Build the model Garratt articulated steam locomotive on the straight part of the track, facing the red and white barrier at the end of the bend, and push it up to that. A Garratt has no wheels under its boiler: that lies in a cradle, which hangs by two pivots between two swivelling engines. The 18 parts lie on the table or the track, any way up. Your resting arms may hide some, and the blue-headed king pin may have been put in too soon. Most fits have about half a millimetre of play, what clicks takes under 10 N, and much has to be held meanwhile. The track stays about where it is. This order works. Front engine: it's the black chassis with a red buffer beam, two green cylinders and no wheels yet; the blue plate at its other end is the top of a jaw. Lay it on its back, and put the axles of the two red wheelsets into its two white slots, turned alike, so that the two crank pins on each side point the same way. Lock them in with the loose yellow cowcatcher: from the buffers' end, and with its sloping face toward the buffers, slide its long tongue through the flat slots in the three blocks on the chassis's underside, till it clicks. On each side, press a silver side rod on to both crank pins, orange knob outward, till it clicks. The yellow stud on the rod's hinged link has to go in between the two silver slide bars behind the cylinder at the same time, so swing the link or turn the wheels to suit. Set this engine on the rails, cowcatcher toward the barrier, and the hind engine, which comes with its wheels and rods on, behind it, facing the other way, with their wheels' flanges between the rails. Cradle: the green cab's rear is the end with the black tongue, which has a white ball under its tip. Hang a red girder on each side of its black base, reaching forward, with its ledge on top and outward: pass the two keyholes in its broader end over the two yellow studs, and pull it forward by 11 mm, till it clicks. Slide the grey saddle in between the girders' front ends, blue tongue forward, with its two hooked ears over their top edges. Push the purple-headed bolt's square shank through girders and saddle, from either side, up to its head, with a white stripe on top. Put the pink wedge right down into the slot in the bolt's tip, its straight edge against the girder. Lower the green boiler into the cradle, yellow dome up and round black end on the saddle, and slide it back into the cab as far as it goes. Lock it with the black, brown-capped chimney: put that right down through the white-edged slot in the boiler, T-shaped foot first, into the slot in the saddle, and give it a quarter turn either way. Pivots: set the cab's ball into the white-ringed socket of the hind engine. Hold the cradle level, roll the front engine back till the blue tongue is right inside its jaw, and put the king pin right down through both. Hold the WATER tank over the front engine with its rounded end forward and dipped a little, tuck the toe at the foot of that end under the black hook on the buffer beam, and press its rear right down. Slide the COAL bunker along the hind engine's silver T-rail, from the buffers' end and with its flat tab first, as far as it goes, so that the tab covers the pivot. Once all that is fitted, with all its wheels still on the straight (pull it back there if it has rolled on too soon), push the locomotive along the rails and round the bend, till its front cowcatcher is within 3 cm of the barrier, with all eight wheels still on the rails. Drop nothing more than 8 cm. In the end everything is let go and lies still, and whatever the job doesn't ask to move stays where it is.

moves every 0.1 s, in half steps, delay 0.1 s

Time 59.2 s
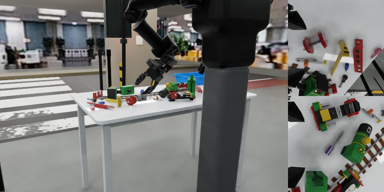C513 R591543603459590514516492598083e681431603 L492561554432571518448436556072e488456529

L507496495528474494500
L507498495526472493500
L505500494526472493500e484502472
L505502497528474494500e486502473
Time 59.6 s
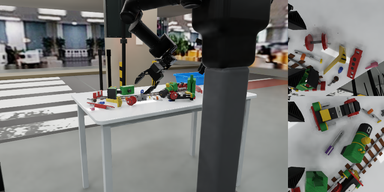C513 R591543603459590514516492598083e681431603 L492560554431570519435429527072e483458521

L502502494528474494500
L503506493526474493500
L505508494527474491500
L507510495529474493500
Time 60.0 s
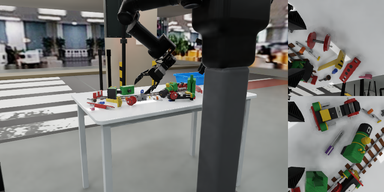C513 R591543603459590514516492598083e681431603 L492560554430569520430429502072e481460515

L506510492528474494500e495516478
L506512492526474493500e498516480
L503512493526476493500
L503514490527474491500
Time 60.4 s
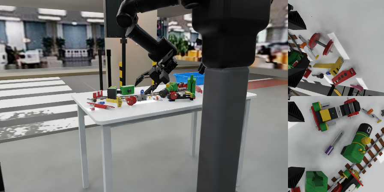C513 R591543603459590514516492598083e681431603 L492562554429567522430434474072e479464510

L506514492527474491500
L505514494526476493500
L503514493526476493500
L502514491527474491500
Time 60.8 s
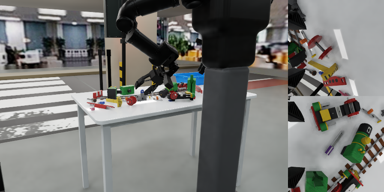C513 R591543603459590514516492598083e681431603 L493564554429566523433446448072e479470505

L502514491529474493500
L501514493529474493500
L502516491526474493500
L502514494526476493500
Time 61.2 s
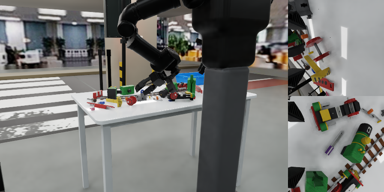C513 R591543603459590514516492598083e681431603 L493566553428565524443463427072e481476500

L504514495527476491500
L502514494527476491500
L502514494528476494500
L502514494528476494500
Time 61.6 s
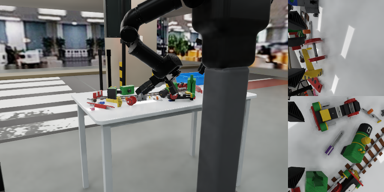C513 R591543603459590514516492598083e681431603 L493568553427563525456483412072e484482497

L504516495527476491500
L501510496515486494500e515526478
L502504497e507514482
hold
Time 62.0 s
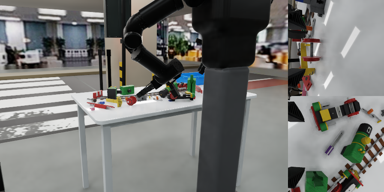C513 R591543603459590514516492598083e681431603 L493570552426563525467498406072e487488495

hold
hold
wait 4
L482518503498500493500
L467532509497502485500
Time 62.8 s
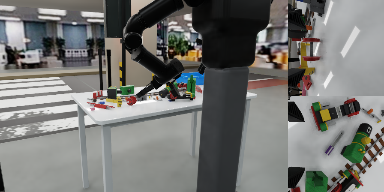C513 R591543603459590514516492598083e681431603 L493571552427564525467499406072e487488494

L467522507497500488500
L474514510498500493500
L480518512
L481512508501500498500
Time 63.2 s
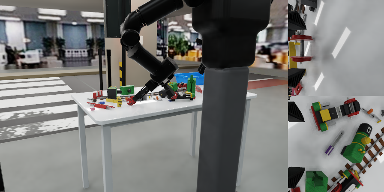C513 R591543603459590514516492598083e681431603 L487576554433570524466499406072e485485491

L485510506
L485512503
L486512502
L492508501
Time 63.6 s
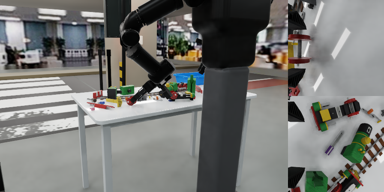C513 R591543603459590514516492598083e681431603 L485578555433571524466500406072e485485491

L493508502
L492510504
L491512505
L492508504
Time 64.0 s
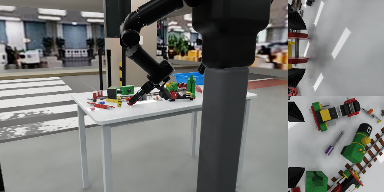C513 R591543603459590514516492598083e681431603 L483580555433571524466500406072e485485491

L496504502
hold
hold
hold
L500502500498500499460
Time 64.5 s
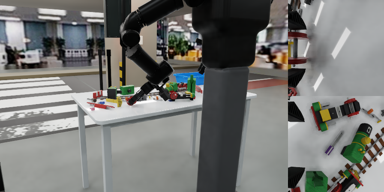C513 R591543603459590514516492598083e681431603 L482581555433570524466500406072e485485491

L502500501500500500460
L500498503500500500460
L500500500500498500460
L500500500500500500460
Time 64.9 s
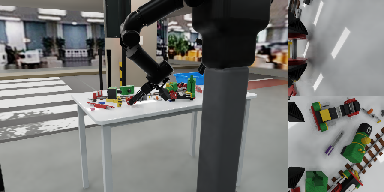C513 R591543603459590514516492598083e681431603 L482581555433571523466499406054e485485491

L499498502500500500460
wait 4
L502474501
L503446500497502500490
L521438506491512498490
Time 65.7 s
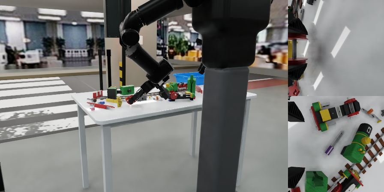C513 R591543603459590514516492598083e681431603 L482577555433571523466498406054e484483491

L535442508484520497490
L550446512480526497490
L555448511476530498490
L557450512474530497490
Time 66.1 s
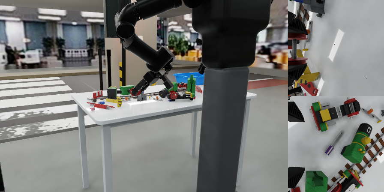C513 R591543603459590514516492598083e681431603 L490566556438575522453487413054e479475491

L555452511475530496490
L553450514477530497490
L551452513478528498490
L547460518481528498490
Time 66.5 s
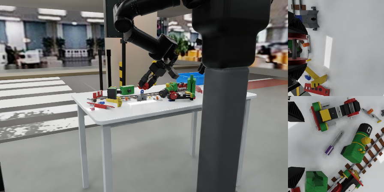C513 R591543603459590514516492598083e681431603 L502556557445581519434471431054e477468497

L542470515481526498490
L537476517481530498490
L539478521480534497490
L539484521478536495490
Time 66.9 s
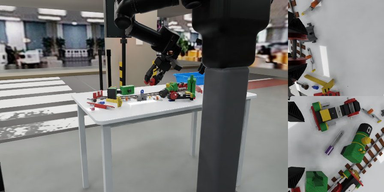C513 R591543603459590514516492598083e681431603 L510552559450585518422464449054e477464503

L538488526478538495490
L532494523480536497490
L530494524483534496490
L528496522483534496490
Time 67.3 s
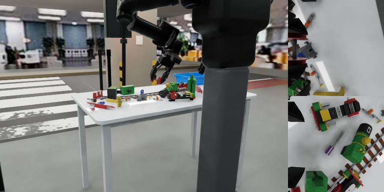C513 R591543603459590514516492598083e681431603 L518550562458589516410461479054e479458513

L528496522483534496490e522466553
L529496521483534496490e524468553
L525496520483534496490
L526498518484534495490
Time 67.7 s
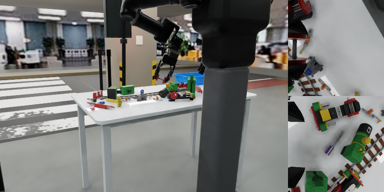C513 R591543603459590514516492598083e681431603 L525549566465593513407464508054e483453523

L528496520485534496490
L531496519487536494490
L531496519487536494490
L529498521487536494490
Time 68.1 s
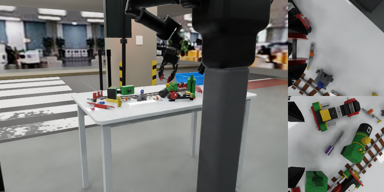C513 R591543603459590514516492598083e681431603 L533549569474596510412472539054e490449533

L532500523488538493490
L531504522488538493490
L533506519488538493490
L533514516489536494490
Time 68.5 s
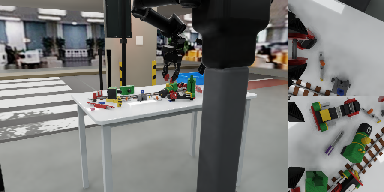C513 R591543603459590514516492598083e681431603 L538549573481598508424480562054e496448539

L534518515491534493490e528526520
L534524512490532490490
L534528512492532491490
L537532509492536491490
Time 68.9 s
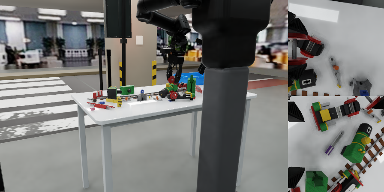C513 R591543603459590514516492598083e681431603 L545554577488599505444489582054e502452543

L541534507492538488490e523486519
L539534506490538490490e524472522
L527534511492538494490
L523530506494532495490
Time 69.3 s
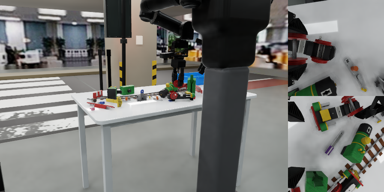C513 R591543603459590514516492598083e681431603 L553561580498600501468498595054e506451546

L517524504495526496490
L510516503495516496490
L504510501497508498490e497514498
L499504502e494516495
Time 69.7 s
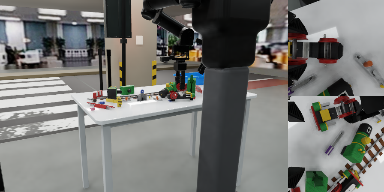C513 R591543603459590514516492598083e681431603 L556564581500600499481501598054e509449548

L505504494
L504502495
L502502497
L502502497
L502502497
hold
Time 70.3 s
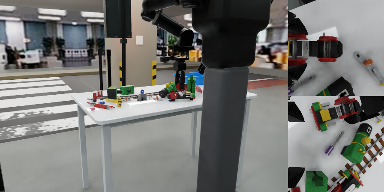C513 R591543603459590514516492598083e681431603 L556564581501600499481501598054e508451548

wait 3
L498508499506500502490
L500516497510500503490
L502520491509500502490
L501518493509500502490
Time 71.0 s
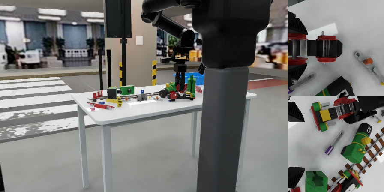C513 R591543603459590514516492598083e681431603 L556566581499600504482496598054e508453547

L501510496e493530489
L502506494e495526491
L504506495
L501508498
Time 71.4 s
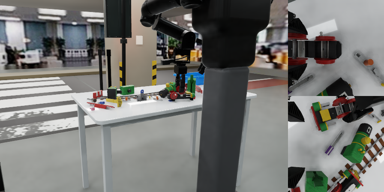C513 R591543603459590514516492598083e681431603 L556568580498600507482493598054e507458545

L499506502
L499504502
L499504502
L499502502
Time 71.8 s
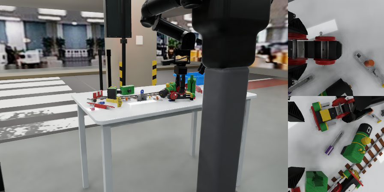C513 R591543603459590514516492598083e681431603 L556569581498600507481493598054e507459545

L498502503
L499504502497500500490e503508500
L499506502493500499490e506508502
L502506501488500498490
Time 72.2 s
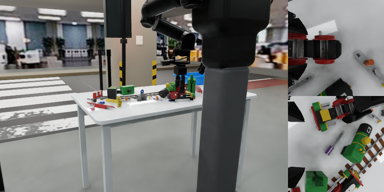C513 R591543603459590514516492598083e681431603 L556570581498600505482495598054e507459545

L500506503488500498490
L496504502493500499490
L495502503
L496502502
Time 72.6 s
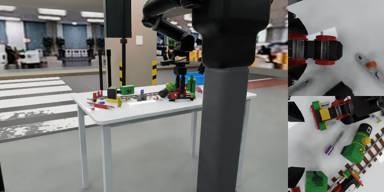C513 R591543603459590514516492598083e681431603 L556571581500600498481502598054e509459547

L496502502e495508496
L496500502
hold
hold
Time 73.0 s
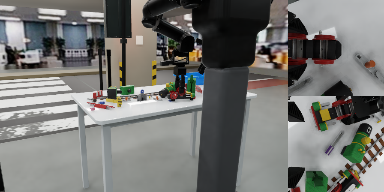C513 R591543603459590514516492598083e681431603 L556571581499600498481502598054e509459546

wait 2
L500508500
L500516500
L500520500502500501490
L500518500
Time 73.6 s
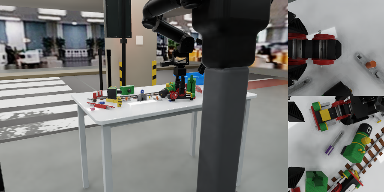C513 R591543603459590514516492598083e681431603 L556572581500600498481501598054e509460546

L498514499
L498512499e499524492
L500512500e499526492
L502512497
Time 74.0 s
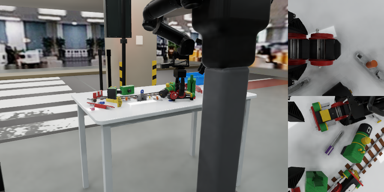C513 R591543603459590514516492598083e681431603 L556575581499600499482501598054e509463545

L500510497
L501510498
L501508498
L500506497
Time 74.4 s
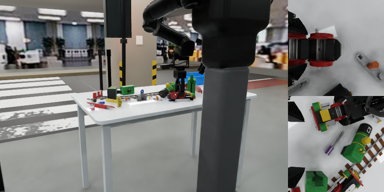C513 R591543603459590514516492598083e681431603 L556576581499600499482501598054e509465545

L500506497
L500506497
L501506498
L501506498
L500506497
L500506497
L500506497
L501506498
L501506498
L500506497
L500506497
L500506497
L501506498
L500504500500500500514
L500502500500500500512
L500480500500500500510
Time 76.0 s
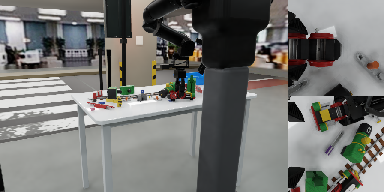C513 R591543603459590514516492598083e681431603 L556576581499600499482501598057e509464545

L500460500500500500505
L499446504
L500442503
L502448504
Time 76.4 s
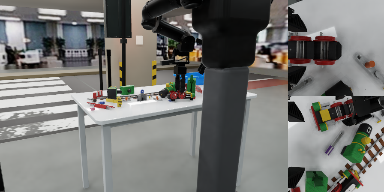C513 R591543603459590514516492598083e681431603 L556568581499600499481501598064e508461545

L501456506
L499476502
L499492502
hold
